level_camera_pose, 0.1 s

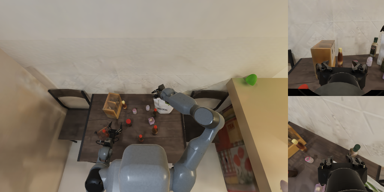R 83 1109 619, -24 85 47, 88 -2 48, 49. L -269 1191 385, 13 29 95, 99 1 -14, 89. Camera 1394, -2 88 48, 100 2 0
R521777405476585547588498548049 L433798346513529595599501486089

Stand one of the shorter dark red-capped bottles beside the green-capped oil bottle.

R517774397472585544583498556051
